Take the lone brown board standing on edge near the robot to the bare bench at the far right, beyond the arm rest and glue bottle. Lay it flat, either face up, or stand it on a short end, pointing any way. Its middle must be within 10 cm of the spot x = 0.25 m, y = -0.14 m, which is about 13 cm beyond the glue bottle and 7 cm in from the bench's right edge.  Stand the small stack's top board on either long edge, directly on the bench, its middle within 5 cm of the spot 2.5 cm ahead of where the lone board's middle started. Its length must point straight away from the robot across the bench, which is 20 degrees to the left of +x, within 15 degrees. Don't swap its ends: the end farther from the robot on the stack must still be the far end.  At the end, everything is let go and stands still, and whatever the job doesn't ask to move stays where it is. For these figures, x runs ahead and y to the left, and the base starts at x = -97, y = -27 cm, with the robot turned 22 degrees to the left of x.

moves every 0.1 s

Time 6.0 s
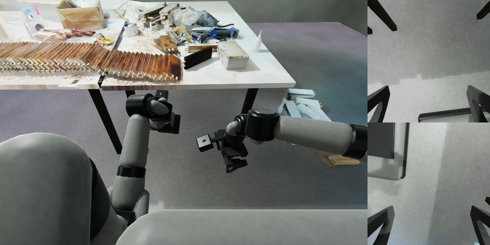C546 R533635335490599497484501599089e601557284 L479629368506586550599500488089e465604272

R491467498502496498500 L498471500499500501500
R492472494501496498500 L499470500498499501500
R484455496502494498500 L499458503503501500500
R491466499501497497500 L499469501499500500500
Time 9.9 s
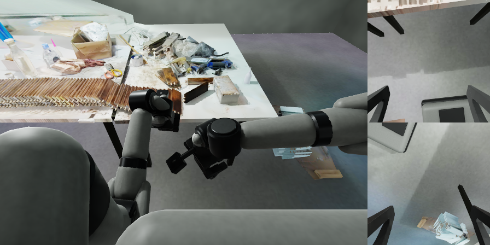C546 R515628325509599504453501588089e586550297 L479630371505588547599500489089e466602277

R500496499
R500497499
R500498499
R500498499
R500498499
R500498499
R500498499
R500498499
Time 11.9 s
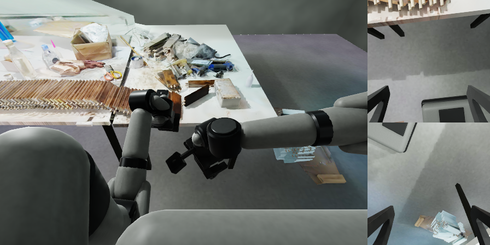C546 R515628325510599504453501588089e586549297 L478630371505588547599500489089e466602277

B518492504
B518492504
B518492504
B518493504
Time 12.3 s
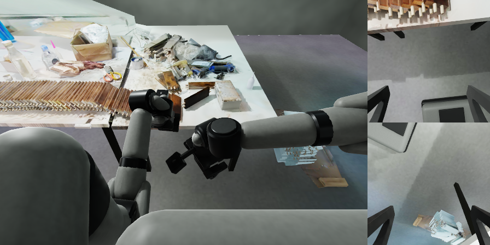C546 R515628325510599504453501588089e586549297 L478630371505588547599500489089e466602277

B518493504
B518493504
B518493504
B518493505
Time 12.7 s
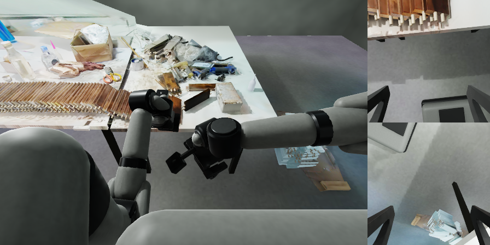C546 R515628325510599504453501588089e586549297 L478630371505588547599500489089e466602277

B518493505
B518492504
B517492504
B517492504
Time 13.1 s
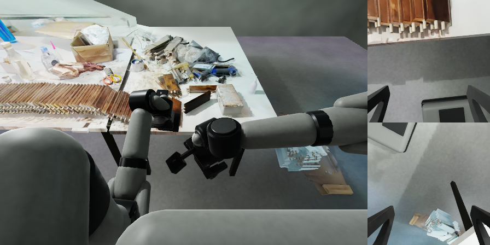C546 R515628325510599504453501588089e586549297 L478630371505588547599500489089e466602277

B517493504
B518493504
B518493504
B518493504
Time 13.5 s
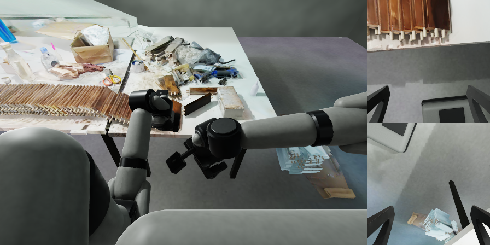C546 R515628325510599504453501588089e586549297 L478630371505588547599500489089e466602277

B518493504
B518493504
B518492504
B518492504
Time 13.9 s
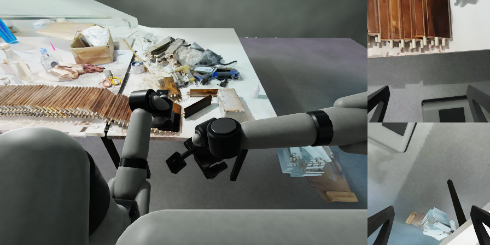C546 R515628325510599504453501588089e586549297 L478630371505588547599500489089e466602277

B518492504
B518493504
B518493504
B518493504
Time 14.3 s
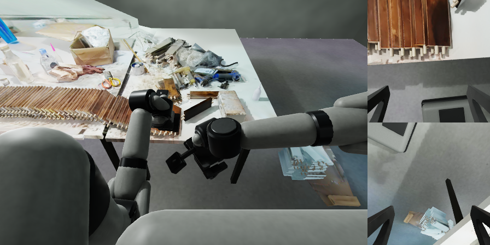C546 R515628325510599504453501588089e586549297 L478630371505588547599500489089e466602277

B518493504
B518492504
B518492504
B518492504
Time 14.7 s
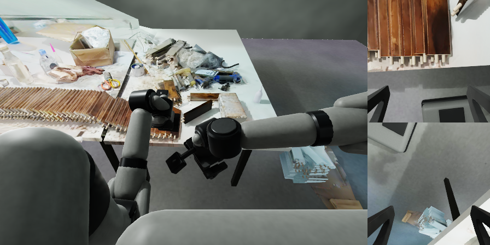C546 R515628325510599504453501588089e586549297 L478630371505588547599500489089e466602277

B518493504
B518493504
B517493504
B517493504
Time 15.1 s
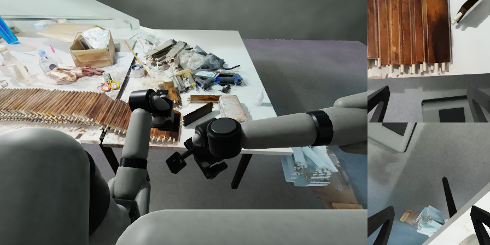C546 R515628325510599504453501588089e586549297 L478630371505588547599500489089e466602277

B517493504
B518493504
B518492505
B518492505
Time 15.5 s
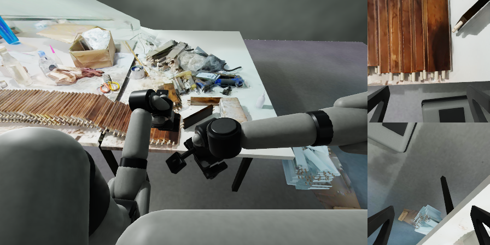C546 R515628325510599504453501588089e586549297 L478630371505588547599500489089e466602277

B518492504
B518493504
B518493504
B518493504
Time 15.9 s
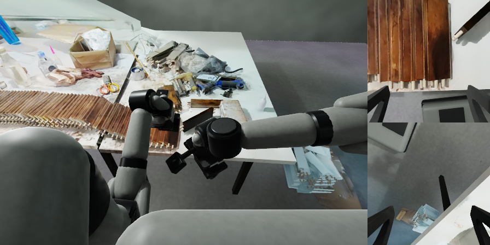C546 R515628325510599504453501588089e586549297 L478630371505588547599500489089e466602277

B518493504
B518492504
B518492504
B518492504
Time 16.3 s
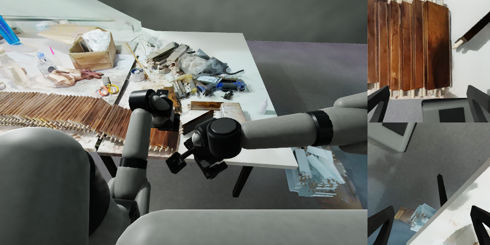C546 R515628325510599504453501588089e586549297 L478630371505588547599500489089e466602277

B518493504
B518493504
B518493504
B518493504
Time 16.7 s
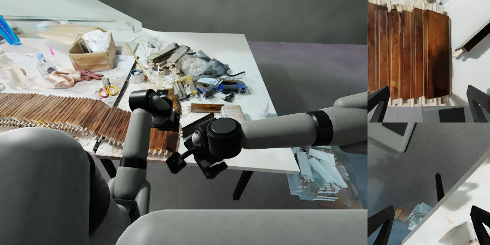C546 R515628325510599504453501588089e586549297 L478630371505588547599500489089e466602277

B518492505
B517492504
B517492504
B517493504
